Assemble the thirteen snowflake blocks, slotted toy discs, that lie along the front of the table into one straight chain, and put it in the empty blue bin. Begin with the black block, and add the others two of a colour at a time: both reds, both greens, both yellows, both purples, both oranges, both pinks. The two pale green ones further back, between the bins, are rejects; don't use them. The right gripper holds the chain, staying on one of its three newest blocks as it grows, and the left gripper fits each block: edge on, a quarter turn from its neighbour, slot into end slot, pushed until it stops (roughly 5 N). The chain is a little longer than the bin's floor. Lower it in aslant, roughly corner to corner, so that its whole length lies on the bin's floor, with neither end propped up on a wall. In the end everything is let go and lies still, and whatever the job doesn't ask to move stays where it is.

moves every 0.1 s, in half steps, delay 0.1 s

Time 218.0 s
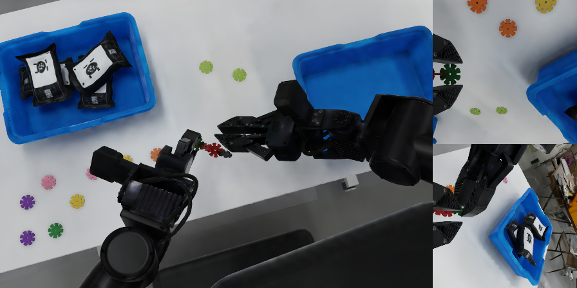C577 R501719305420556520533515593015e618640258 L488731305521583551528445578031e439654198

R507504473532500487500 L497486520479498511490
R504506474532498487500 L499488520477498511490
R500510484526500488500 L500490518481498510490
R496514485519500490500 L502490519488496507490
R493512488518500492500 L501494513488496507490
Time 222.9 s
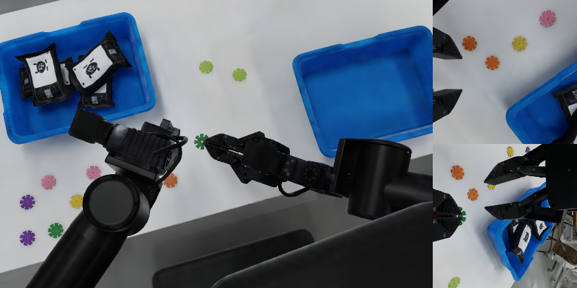C577 R496726303425557535535489593001e613645253 L470728298507598518535480592043e430650209

R506502508480500507499 L434508459493502502500
R506500510480500507499 L431508461493502502500
R508502508480500507499 L433508463495502503500
R505500512480500507499 L433510461495500503500
R506502510480500507499 L434512459493500502500
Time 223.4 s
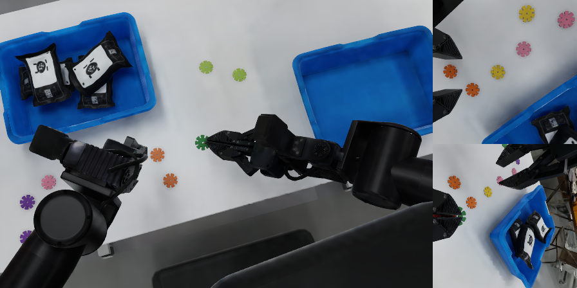C577 R497726303421557524534507594001e613645255 L456729290506599514536485592043e421644203

R504500509480500507499 L434512457493502502500e458464479
R502500507480500507499 L434514459495502505500e460464480
R504500509480500507499 L430516458495502505500
R504500509478502507499 L436516458493502502500
R504500509478502507499 L430518458493500504500
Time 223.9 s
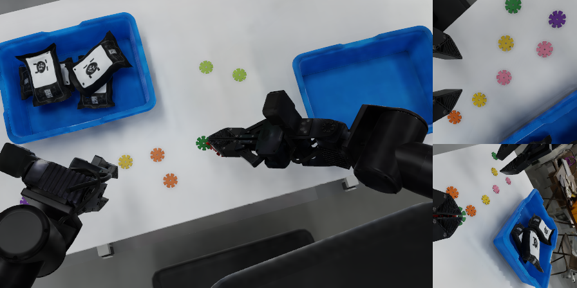C577 R497726304418555513533528590001e612645257 L440732281505599510538489592043e412636198

R502500507480500507499 L434520459495500503500
R504500507480500507499 L436520458495500503500
R504500509480500507499 L435524455493500504500
R504500509480500507499 L436526458491502504500
R502500509480500507499 L438526458493502502500
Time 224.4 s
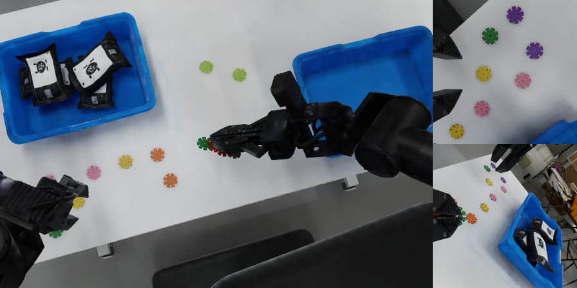C577 R498726304414550501529548583001e609645259 L424738270502600505540495592043e407630194

R502500507484500506499 L441530463493500502500
R502500507489502503499 L451532465493500502500e501502496
R501500504491502502499 L463528475495500503500
R499498504493500502499 L474524481
R499498504 L481520483496500501500
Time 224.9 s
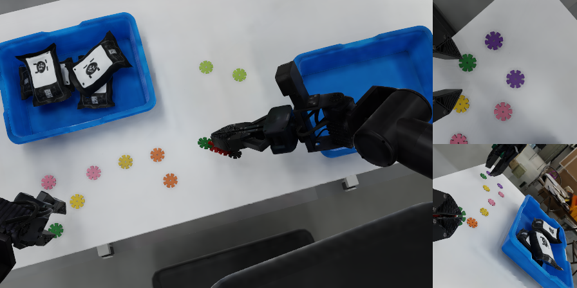C577 R498727305412548497528556578001e607646261 L413745264500600501540499592043e406629194

R501498504 L487520486
L493518496
L497518497
L499516498
L499514496
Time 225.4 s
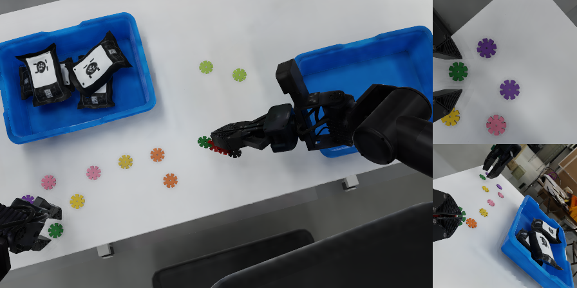C577 R498727305412548497528556578001e607646261 L411748263500600500540500592043e407630195

L499514498
L499514498
L502508499
L502502499
hold
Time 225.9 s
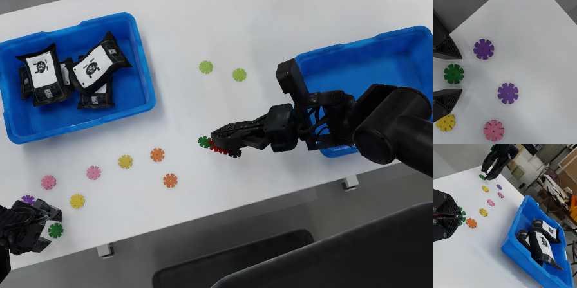C577 R498726305412548497528556578001e607646261 L410751262500600500540500592043e408631196

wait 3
L502508500
L502516500500502498500
L502516500
L500512502
L500508502
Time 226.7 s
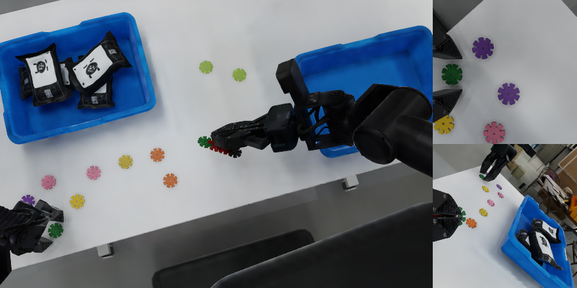C577 R498726306412548497528556578001e607646261 L411753262501600500541500591043e409632196

L502506500
L500502500500500500472
L502502500500500500472
L502502500500500500478
L502504499500500500486
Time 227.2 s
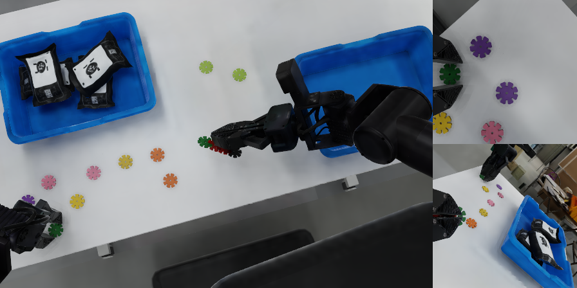C577 R498726306412548497528556578001e607646261 L410753263500600500541500591031e409632196

L502504499500500500486
L504504499500500500486
L508484502
L513462505
L530444522512500495490
L542440537523498491490
L551454535523498489490
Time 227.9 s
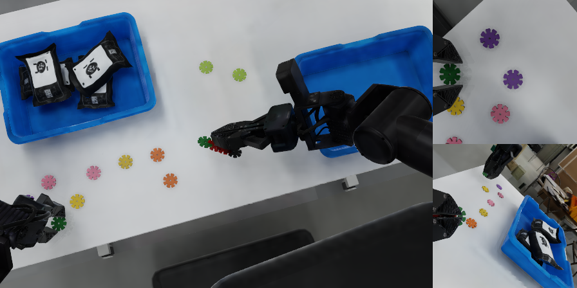C577 R498726306412548497528556578001e607646261 L417743268504600509540490591031e407629193

L554468532523498491490
L550476531521498491490
L554480532518500492490
L553482536518498492490
L560482539519498490490e523524483
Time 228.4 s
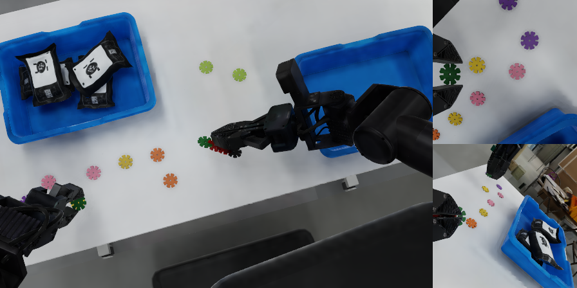C577 R498726306412548497528556578001e607646261 L431736279512595530537468587031e408629188

L559486537518498492490e527528484
L562488540519498490490
L563490538519498490490
L561492537518498492490
L565494536518498492490
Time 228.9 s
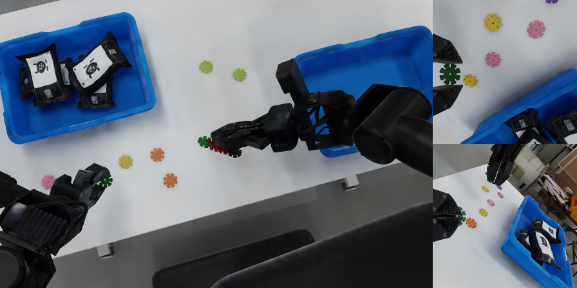C577 R498726306412548497528556578001e607646261 L443733289517588544534453581031e413635186

L565494536516498492490
L565494536517498490490
L566492541519498490490
L560496539518498492490
L563496538521498491490
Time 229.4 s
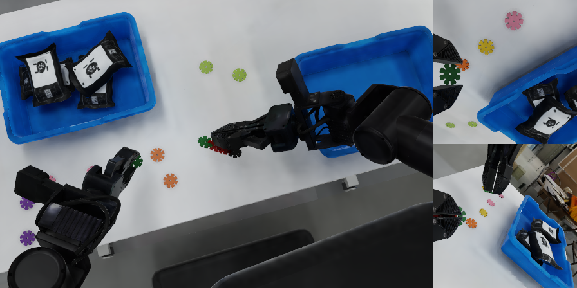C577 R498726306412548497528556578001e607646261 L459730299522578559529437572031e421642187

L563498538521498491490
L564500534519498490490e553534501
L559498529521498491490e552530498
L551500521519496490490
L540506512515496491490
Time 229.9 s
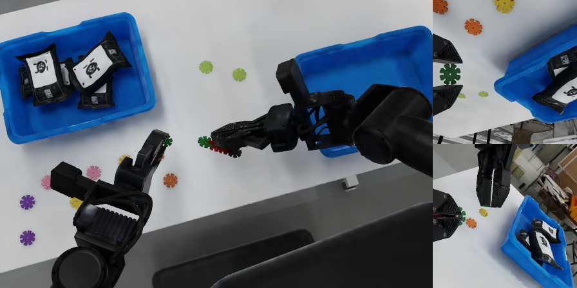C577 R498726306412548497528556578001e607646261 L473729307527563573522422559031e431648187

L535504510512498495490
L521504505507498498490
L520504503
L516504500
L518502500500500498490
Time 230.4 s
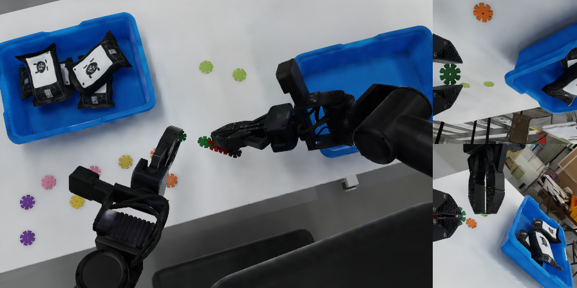C577 R498726306412548497528556578001e607646261 L480729309527557577520418554031e436651187

L516502502
L516502500
L516500502
L510500502
L506500501
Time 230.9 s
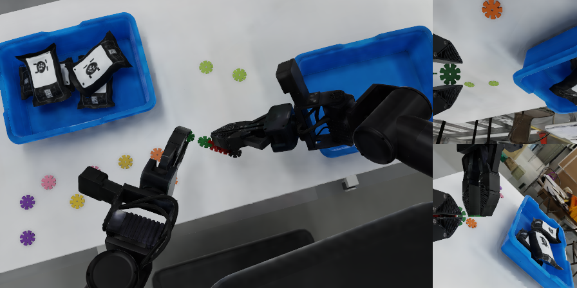C577 R498726306412548497528556578001e607646261 L483729309528557577519418554031e438652188

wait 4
L500504498
L501506496
L503504497
L503502497
L507500496
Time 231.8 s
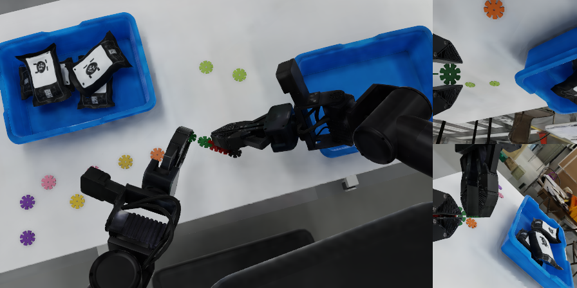C577 R498726306412548497528556578001e607646261 L483729309528557577519418554031e439652188

L512500495
L514500493
L512500495
L509502496
L509500496
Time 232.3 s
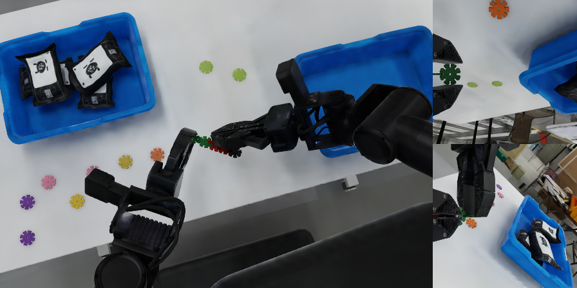C577 R498726306412548497528556578001e607646261 L486729308528557577519418554031e440652187

L510500494
L510502494
L512502495
L516502494
L514502493
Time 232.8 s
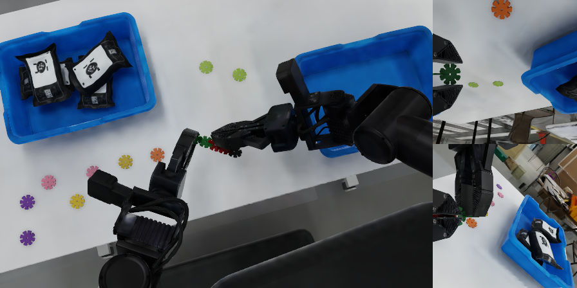C577 R499727306412548497528556578001e607646261 L486730308527557578519418554031e441653187

L514500493
L514500495
L514500495
L512500495
L512500495
L512500495
L512500495
L512500493
L510502492
L510502494
L507502496
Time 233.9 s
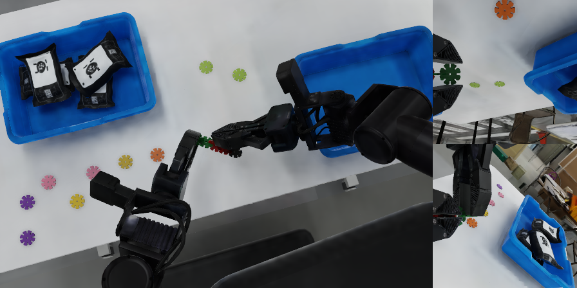C577 R499727306412548497528556578001e607646261 L487730307527557578519418554031e441653187

L507502496
L507502496
L507502496
L507502496
L507502496
L507502496
L507502496
L507502496
R498498500500500502515 L502502499
R498498500500500502515 L498502501
R502488509498500500512
R510480517499500498505 L488500505
R514472520515500496500 L486500505490498506490
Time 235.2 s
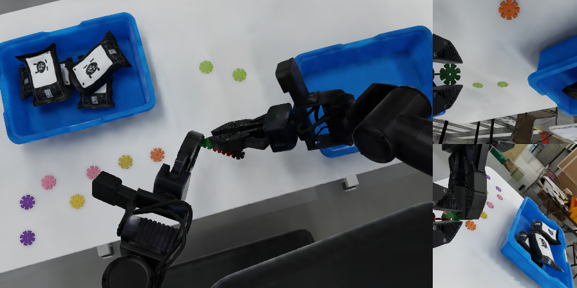C577 R498724306412547496528557577015e609645261 L489730307528557577519418554031e441653187

R516474512527500490500 L482500506481498510490
R515484489531500489500 L482490514477500509490
R515494479534500488500 L482490516475500510490
R511504470532498487500 L487488518477500511490
R507504471532498487500 L501486515477500511490
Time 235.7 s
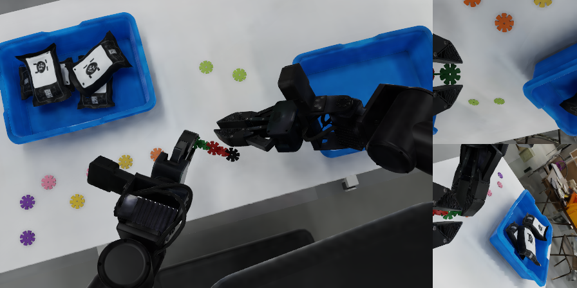C577 R501720307418555514533525591015e617641258 L486731307522578559526437573031e441654193

R504502474532500487500 L508488510475500508490
R507502473532498487500 L511486513475500508490
R506504475532498487500 L511488513475498510490
R506506477532500487500 L513488514477498509490
R499508479525500490500 L514490510480500507490
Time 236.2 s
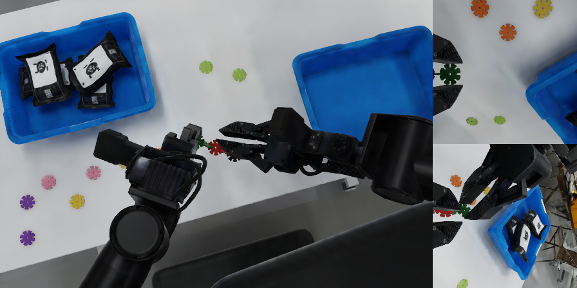C577 R502719303424556532534493594015e620641254 L489730307515591538531459586031e445656203

R494510482518498492500 L513492507484500506490
R492512490518498492500 L513494507486500505490
R494510492516500494500 L509498504489500503490
R496510491514500493500 L505496505491498504490
R498510491514500493500 L503498503488498505490
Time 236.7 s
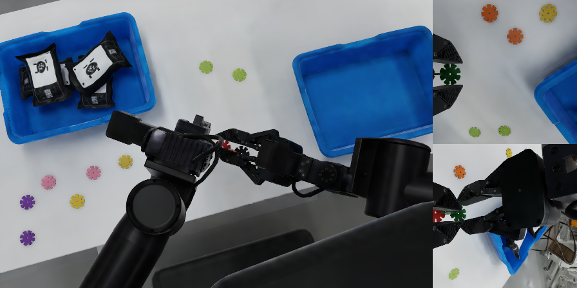C577 R500720302427555541533476591015e619642252 L491730306511596526533472590031e449657211

R498508491507500496500e495508486 L503498505493500504490
R502508492e499506487 L500496508e494496517
R505506497 L495500503e490496508
R504504499 L491500502
R502504499 L493500502
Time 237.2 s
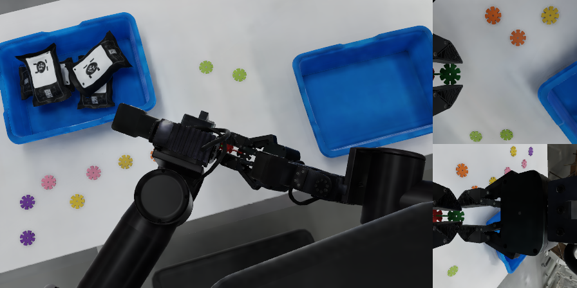C577 R500721301428555542533474591015e618643250 L492730307510597524534474590031e449657214

R502504500 L493500502
R502504500 L495500503
L496500501
hold
hold
hold
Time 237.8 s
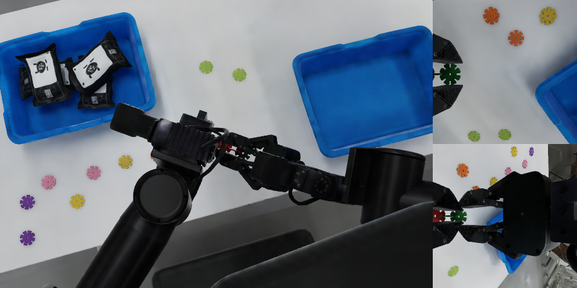C577 R500721301428555542533474591015e617644250 L492730307509597524533474591031e449657214

hold
R488506505
R477512511502504500500
R476514513
R484516508
R492514508 Le483494510
R495508505 Le481494512
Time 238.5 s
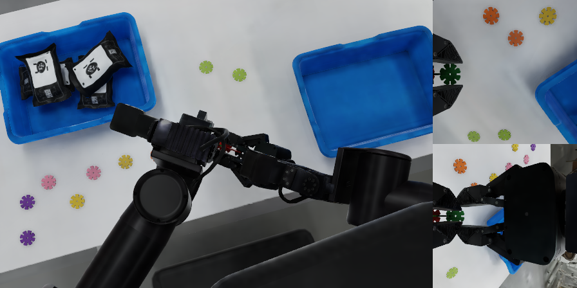C577 R496725304429555544535473590015e613646250 L492730307510597524532474591031e449656214

R498504501500498500485
R498500500500498500485
R498498500502500500491
hold
hold
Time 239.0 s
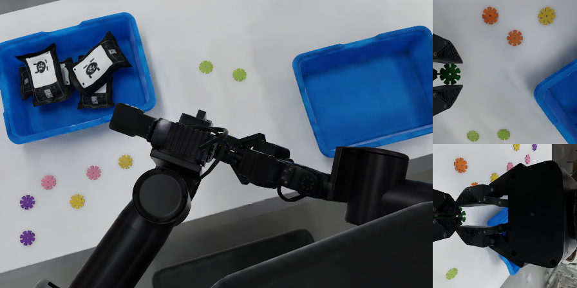C577 R496726304429555544534472590001e612646251 L491729307509596525533474591031e447656215

hold
L502500499500500498514
L502500500500500498514
L500500500500500500511
L498502500500500500505
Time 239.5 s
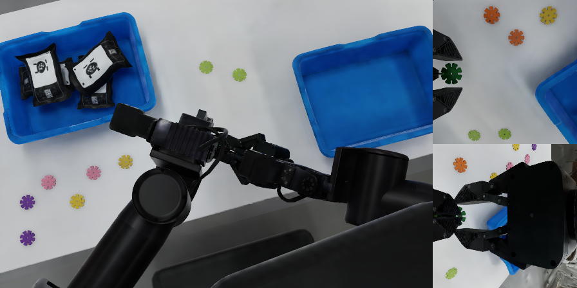C577 R496726304429555544534472590002e612646250 L492729307510596525533473591042e446656215

hold
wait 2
L480494499498496501500
L463488499496494501500
R500500500493500502499 L443490498493490502500
R502500500488500505499 L429496495489486503500
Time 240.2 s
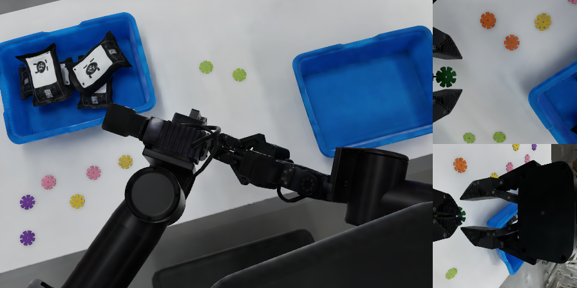C577 R496726303428555542534476591002e612646251 L484729306508598520529478593043e444655215

R504498507491500504499 L439498497491486502500
R506502510485500504499 L439504497493488502500
R504500507478500507499 L433512490491488502500
R507498512482500506499 L438512491491488502500
R507500512482500508499 L439516489491488502500e472488506
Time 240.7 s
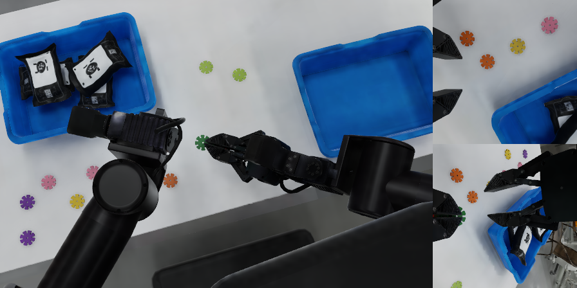C577 R496726303425557533535491593002e613646252 L470730304505599514520485597043e439653215

R506500510477500509499 L437522489491488502500e469486507
R507500512482500506499 L438520493493490504500
R507500512482500506499 L444526493493490504500
R506502508476500506499 L443532490491488504500
R505500512480502505499 L447530489491488502500
